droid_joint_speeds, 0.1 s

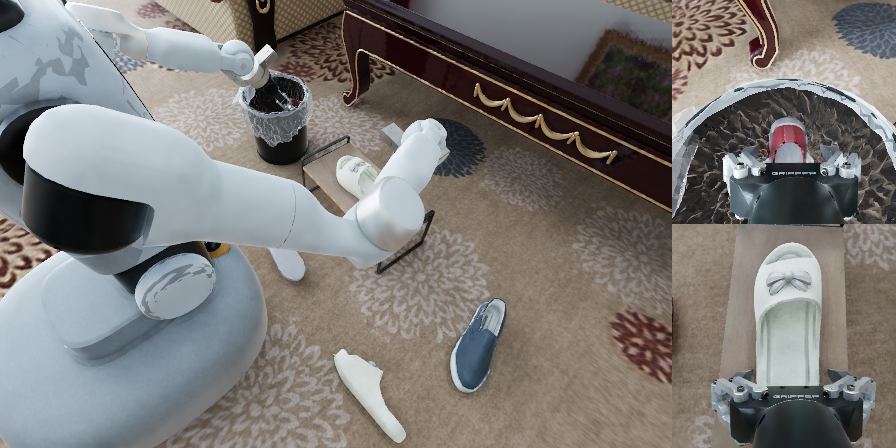R joints 0 70 -38 47 -4 -18 -65, 579 -121 175, 1 28 -96, 100 -4 0, 101. L joints 16 -39 31 -62 -68 32 -4, 644 388 172, 55 -5 -84, -16 -99 -4, 86. Camera 11 -527 1003, 39 42 -82, 74 -68 1

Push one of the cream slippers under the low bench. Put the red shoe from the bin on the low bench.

[-0.03, 0.12, -0.01, -0.18, -0.01, 0.08, 0.07, 0.00, -0.10, -0.27, 0.10, 0.46, 0.15, -0.13, 0.20, 0.15]
